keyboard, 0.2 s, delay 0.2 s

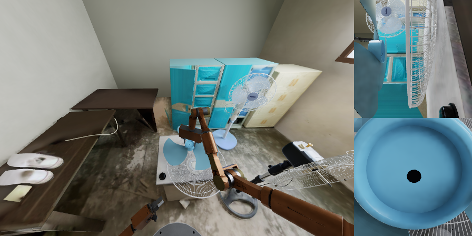R 91 611 433, 0 100 1, 93 0 -36, 66. L -96 751 130, 77 0 64, 0 100 1, 84. Base. Camera 1459, 0 65 76, 100 0 0

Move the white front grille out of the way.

R> x41 B 8 6 0.0
